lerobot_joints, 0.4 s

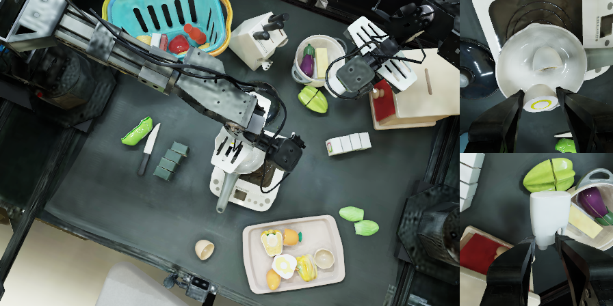R joints -40 10 11 10 66 -103, 226 -137 113, -9 12 -99, 49 87 6, 21. L joints 1 18 3 0 67 8, 7 41 93, 0 -3 -100, -99 12 -1, 36. Camera -108 14 706, 14 5 -99, 37 -93 1
{"right_j1.pos": -39.6, "right_j2.pos": 10.0, "right_j3.pos": 11.4, "right_j4.pos": 9.6, "right_j5.pos": 66.0, "right_j6.pos": -102.6, "right_grip.pos": 34, "left_j1.pos": 1.3, "left_j2.pos": 17.9, "left_j3.pos": 2.9, "left_j4.pos": -0.2, "left_j5.pos": 67.2, "left_j6.pos": 7.6, "left_grip.pos": 58}

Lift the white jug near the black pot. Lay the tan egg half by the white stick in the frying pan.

{"right_j1.pos": -35.7, "right_j2.pos": 4.2, "right_j3.pos": 21.0, "right_j4.pos": 10.7, "right_j5.pos": 59.4, "right_j6.pos": -81.6, "right_grip.pos": 0, "left_j1.pos": 1.3, "left_j2.pos": 20.9, "left_j3.pos": 5.4, "left_j4.pos": -0.2, "left_j5.pos": 63.3, "left_j6.pos": 8.3, "left_grip.pos": 0}
